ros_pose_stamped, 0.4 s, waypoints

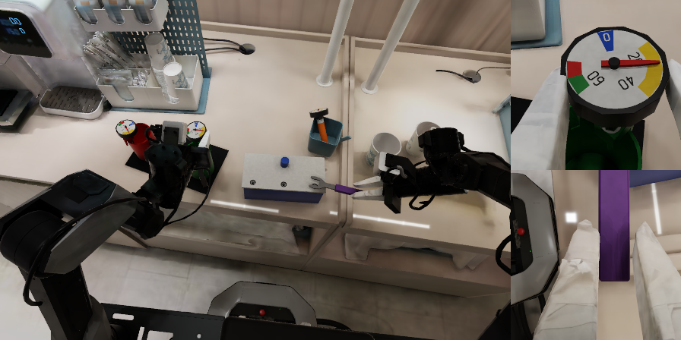R 363 -177 124, 11 70 -71, 99 -17 -1, 16. L 448 209 170, 95 -7 -31, -5 -100 6, 50. Camera 69 30 762, 45 4 -89, 10 -100 0
right_pose: {position: {x: 0.3625, y: -0.1773, z: 0.1241}, orientation: {x: -0.708, y: -0.595, z: -0.287, w: 0.250}}
right_gripper: {position: 0.0160}
left_pose: {position: {x: 0.4475, y: 0.2093, z: 0.1698}, orientation: {x: 0.810, y: -0.006, z: 0.585, w: 0.039}}
left_gripper: {position: 0.0498}

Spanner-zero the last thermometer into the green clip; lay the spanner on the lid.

right_pose: {position: {x: 0.3790, y: -0.1136, z: 0.1276}, orientation: {x: -0.688, y: -0.624, z: -0.270, w: 0.254}}
right_gripper: {position: 0.0000}
left_pose: {position: {x: 0.4473, y: 0.2086, z: 0.1390}, orientation: {x: 0.814, y: -0.009, z: 0.580, w: 0.036}}
left_gripper: {position: 0.0083}
